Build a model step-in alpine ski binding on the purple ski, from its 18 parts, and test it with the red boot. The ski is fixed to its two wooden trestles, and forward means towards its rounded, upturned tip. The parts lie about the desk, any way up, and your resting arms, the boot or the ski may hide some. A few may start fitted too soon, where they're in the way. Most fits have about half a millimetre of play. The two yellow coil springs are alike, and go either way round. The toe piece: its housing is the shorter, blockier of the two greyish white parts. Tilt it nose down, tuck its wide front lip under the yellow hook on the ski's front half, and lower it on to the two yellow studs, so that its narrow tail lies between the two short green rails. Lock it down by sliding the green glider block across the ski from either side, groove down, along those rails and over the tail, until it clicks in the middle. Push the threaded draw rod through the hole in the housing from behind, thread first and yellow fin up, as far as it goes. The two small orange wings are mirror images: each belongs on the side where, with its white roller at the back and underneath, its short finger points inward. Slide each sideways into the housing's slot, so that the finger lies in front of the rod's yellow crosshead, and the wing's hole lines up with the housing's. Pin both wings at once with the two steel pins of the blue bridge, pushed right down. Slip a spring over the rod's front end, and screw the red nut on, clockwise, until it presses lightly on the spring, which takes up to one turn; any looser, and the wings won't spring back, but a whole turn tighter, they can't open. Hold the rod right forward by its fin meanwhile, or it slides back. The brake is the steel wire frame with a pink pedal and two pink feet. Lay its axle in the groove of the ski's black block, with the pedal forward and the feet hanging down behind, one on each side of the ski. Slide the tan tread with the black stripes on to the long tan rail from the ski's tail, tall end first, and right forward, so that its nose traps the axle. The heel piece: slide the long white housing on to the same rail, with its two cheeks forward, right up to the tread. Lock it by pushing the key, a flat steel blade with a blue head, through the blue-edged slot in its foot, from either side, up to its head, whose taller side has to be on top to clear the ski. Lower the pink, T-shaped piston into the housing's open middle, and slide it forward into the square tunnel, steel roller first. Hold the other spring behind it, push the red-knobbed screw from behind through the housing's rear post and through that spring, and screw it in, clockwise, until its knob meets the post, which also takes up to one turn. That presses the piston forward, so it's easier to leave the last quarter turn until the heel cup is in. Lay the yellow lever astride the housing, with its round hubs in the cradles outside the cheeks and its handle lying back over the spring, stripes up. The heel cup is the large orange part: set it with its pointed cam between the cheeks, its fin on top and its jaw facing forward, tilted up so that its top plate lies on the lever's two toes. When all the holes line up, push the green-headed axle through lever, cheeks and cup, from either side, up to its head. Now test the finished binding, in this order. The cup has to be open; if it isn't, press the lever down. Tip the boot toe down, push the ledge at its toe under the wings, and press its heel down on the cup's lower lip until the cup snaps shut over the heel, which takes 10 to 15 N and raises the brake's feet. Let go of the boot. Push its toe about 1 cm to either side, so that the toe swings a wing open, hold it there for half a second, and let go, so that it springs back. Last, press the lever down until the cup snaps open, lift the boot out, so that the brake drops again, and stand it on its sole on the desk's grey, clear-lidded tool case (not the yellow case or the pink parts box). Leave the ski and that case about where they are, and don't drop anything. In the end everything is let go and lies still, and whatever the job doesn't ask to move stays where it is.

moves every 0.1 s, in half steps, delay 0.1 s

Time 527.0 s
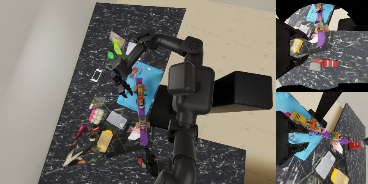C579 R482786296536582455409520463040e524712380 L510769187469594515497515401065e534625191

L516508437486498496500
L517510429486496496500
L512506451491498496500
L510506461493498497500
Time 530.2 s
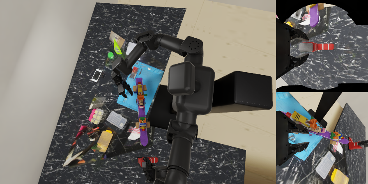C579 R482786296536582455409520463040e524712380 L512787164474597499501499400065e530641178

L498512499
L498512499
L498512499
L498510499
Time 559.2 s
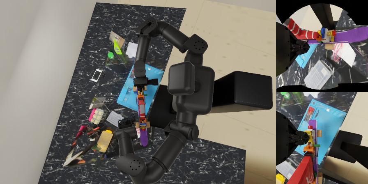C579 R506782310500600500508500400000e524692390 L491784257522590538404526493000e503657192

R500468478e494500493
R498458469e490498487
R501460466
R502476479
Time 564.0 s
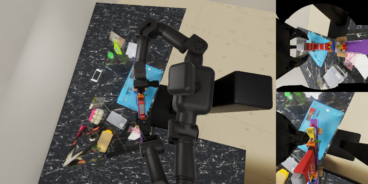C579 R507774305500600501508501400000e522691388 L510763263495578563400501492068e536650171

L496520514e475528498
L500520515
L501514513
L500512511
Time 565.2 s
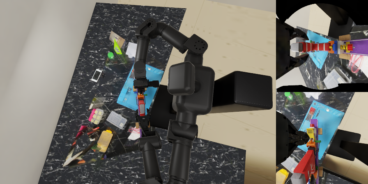C579 R507774305500600501508501400000e522691388 L509770268495578563400500492068e530661169

hold
hold
L498500499500500500460
L500500500500500500460
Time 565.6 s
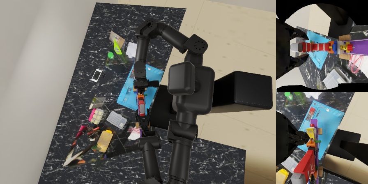C579 R507774305500600501508501400000e522691388 L509770268495578563400500492058e529661169

L500500500500500500460
L500500500500500500460
L502500501500500500460
L502500501500500500460
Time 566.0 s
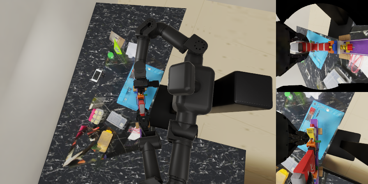C579 R507774305500600501508501400000e523691388 L509770268495578563400500492046e529661169

hold
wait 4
R499482523 L501492498508502501490
R496464546 L501484494517502501490
R492470540 L498490490513498501490
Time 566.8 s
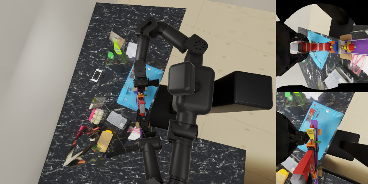C579 R507771309501600501508500400000e525690391 L509768269495573568400500493046e530660169

R492482544 L497492501511498500490
R496488561 L497484516514500502490
R494490554 L496486514511500500490
R494490554 L496470516
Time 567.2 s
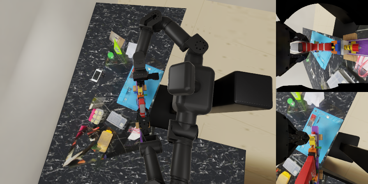C579 R505768319500600501508501400000e531686398 L509766270495568573400501492046e532658169

R496490566 L495450522
R494494556e540504534 L496454520
R493496558e541506531 L485460511493496501490e499450523
R494496565 L473458506487488499490e497438532
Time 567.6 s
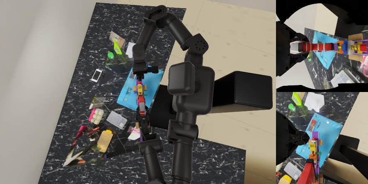C579 R505766330500600500509500400000e538685404 L508758272494570571401502489046e533652171

R494496556 L477462508490492502490
R494496525 L462490493493486501490
R497498507 L443510476494474498490
R498500504 L453512478496480498490
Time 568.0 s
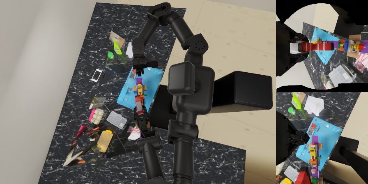C579 R504765337500600501508501400000e542685408 L500755271485574565403502476046e532646174

L455512479496480498490
L444516474494472498490
L455514479496478500490
L456512481496480498490
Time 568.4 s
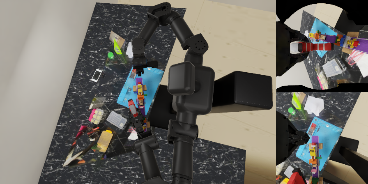C579 R504765337500600500508500400000e542685408 L490758266476577560408502461046e530647174

L444516474493472495490e480506507
L452512480494480498490
L457514479496480498490
L443518471494472498490
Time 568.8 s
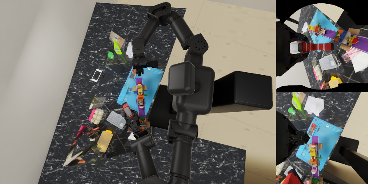C579 R504765337500600500508500400000e542685408 L481762261469580552417503445046e527649175

L455512479496480498490
L454512480496480498490
L444518474494472498490
L454512480494480499490
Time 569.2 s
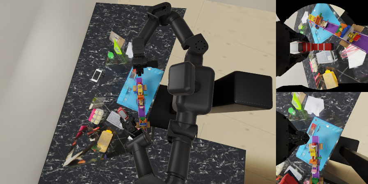C579 R504765337500600501508500400000e542685408 L470765255461582542429502430046e523651176

L456512481494480498490
L442516473494472498490
L452512480496478498490
L461522484496482498490
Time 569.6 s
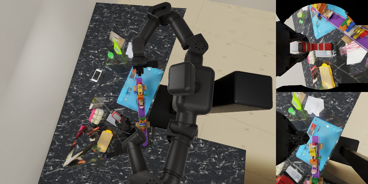C579 R504765337500600501508500400000e542685408 L461768251457585532441500419046e518653179

L458528480496482498490
L462530482496484498490
L474518489497488501490
L488520497
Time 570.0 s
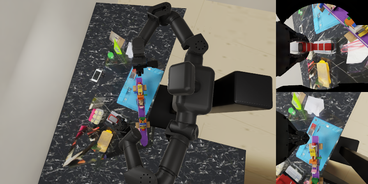C579 R504765337500600501508500400000e542685408 L455773247455586524450498413046e513655182

L496524500
L496524498
L496518500
L496512500
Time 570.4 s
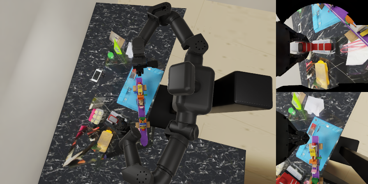C579 R504765337500600501508500400000e542685408 L455778247455586524451499413046e510658183

L496510500
L494508499
L494508499
L493508501
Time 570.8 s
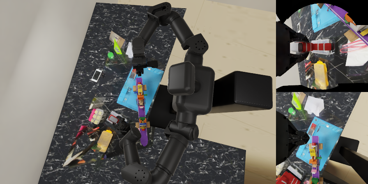C579 R504765337500600501508500400000e542685408 L455780247455586524451499413046e509659183

L496508500
L499508497
L502506496
L502506494
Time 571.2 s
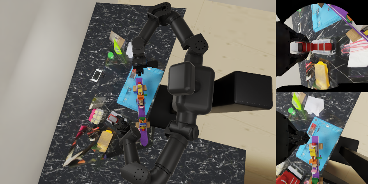C579 R504765337500600501508500400000e542685408 L454780248454585525451499413046e509660184

L502506494
L502506494
L502506494
L502506494
L503506493
L503506493
L503506493
L503506493
L503506493
L503506493
L502504496498500499526
L501502498500500500526
L501502498500500500523
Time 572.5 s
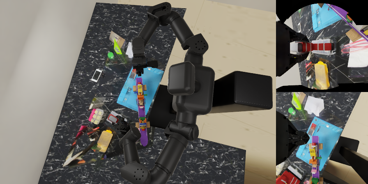C579 R504765337500600501508500400000e542685408 L454781248454585524451498413061e508660184

L500500500500500500509
hold
hold
hold
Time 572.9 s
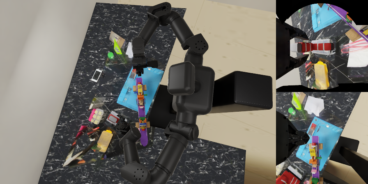C579 R504765337500600501508500400000e542685408 L454781248454585524451498413070e511658183

L515470491
L531440483
L532422481
L531420483
L515450489
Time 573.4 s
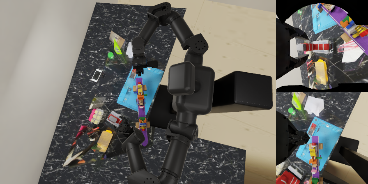C579 R504765337500600500508500400000e542685408 L462768244455586524451498413070e519654178

L499480497
hold
hold
hold
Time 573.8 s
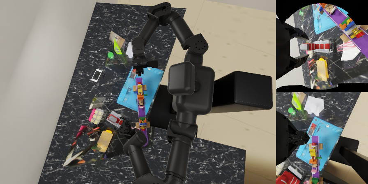C579 R504765337500600501508500400000e543685408 L462766244454585524451498413070e523651176

R500500500499500502540
R500500500499500502540
R501500498498500499540
R501500498498500499540
R501500498500500500540
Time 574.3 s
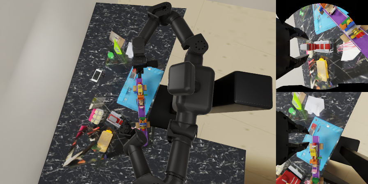C579 R504765337499600500508500400049e543685408 L462766244454585524451498413070e523651176

R503500499501500498530
R503500499501500498516
R501500498500498500506
hold
